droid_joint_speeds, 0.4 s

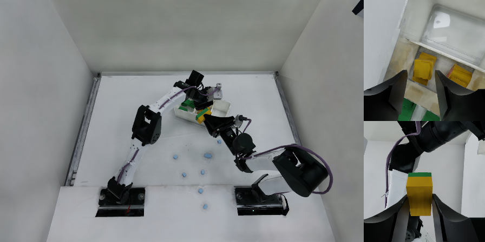R joints 36 79 12 76 7 89, 285 -74 222, 86 49 16, 14 9 -99, 31. L joints -36 143 129 -39 28 49, 463 -95 81, 16 -69 -70, -98 -1 -22, 43. Camera -179 38 963, 52 0 -86, -1 -100 0

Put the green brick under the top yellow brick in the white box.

[0.00, 0.02, -0.01, 0.01, 0.02, 0.00, 1.00, 0.18, -0.61, -0.93, 1.15, 0.54, -1.74, 0.54]
